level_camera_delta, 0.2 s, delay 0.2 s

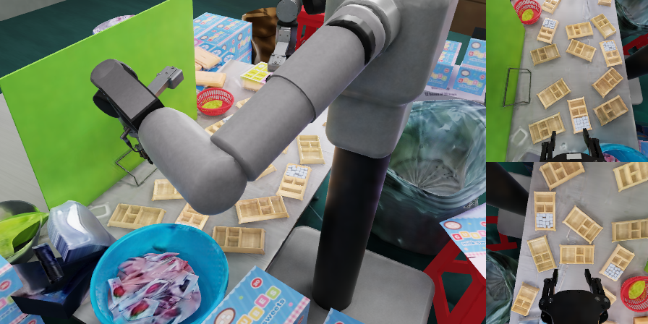R 104 679 1103, -6 98 -19, -96 0 29, 55. L -193 648 781, 16 94 30, 88 0 -48, 55. Camera 849, 0 64 77, 100 1 0

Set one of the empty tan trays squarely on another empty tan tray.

R490508449504491499499 L500500500500500500499
